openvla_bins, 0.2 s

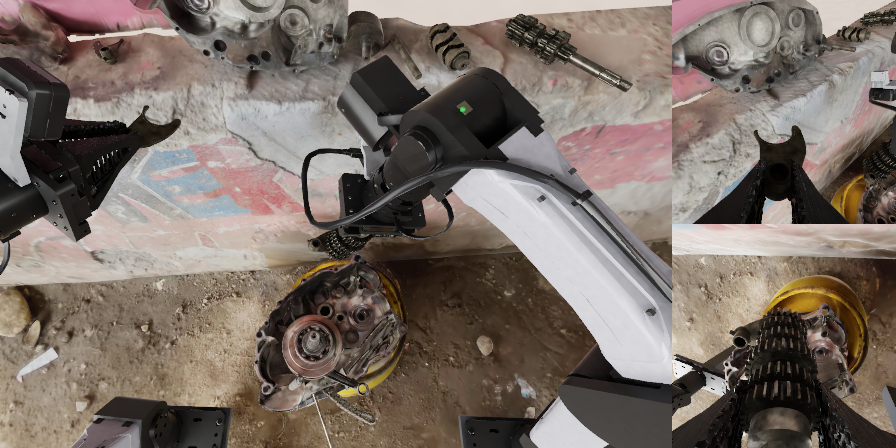R 30 6 496, -31 38 87, 95 4 32, 43. L -203 -81 338, 49 -56 67, 82 56 -12, 17. Camera 705, -2 -44 -90

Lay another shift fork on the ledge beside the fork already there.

128 128 128 128 128 128 0 113 111 127 126 121 101 39
